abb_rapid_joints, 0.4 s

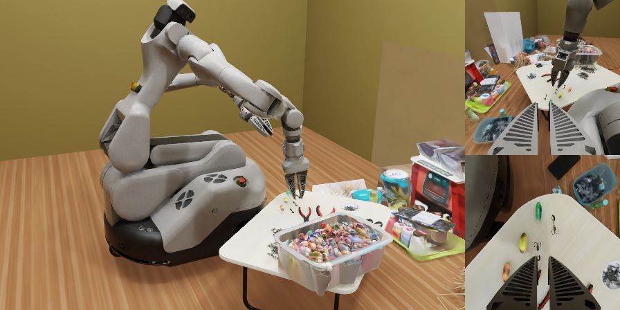R joints -22 -77 -60 -131 3 -62 46, 365 -314 44, 13 -1 -99, 97 -21 13, 20. L joints 51 52 20 -131 -27 37 -43, 380 -36 223, 18 -83 -53, -98 -21 0, 21. Base. Head -54 47. Camera -668 -1881 895, 40 85 -34, 90 -43 0
T_ROB_R: MoveAbsJ [-22.2,-77.4,-60.5,-131.4,3.2,-62.0,45.9], vmax, fine, tool0;
T_ROB_R: g_MoveTo 20.4;
T_ROB_L: MoveAbsJ [50.5,52.3,19.8,-131.5,-27.0,36.7,-43.3], vmax, fine, tool0;
T_ROB_L: g_MoveTo 20.9;
Set_base [0.0,0.0,0.0];
Set_head [-54.4,47.3];

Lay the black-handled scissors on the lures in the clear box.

T_ROB_R: MoveAbsJ [-27.9,-83.2,-46.0,-116.7,19.6,-50.7,40.1], vmax, fine, tool0;
T_ROB_R: g_MoveTo 60.2;
T_ROB_L: g_MoveTo 22.0;
Set_base [-0.1,0.0,0.0];
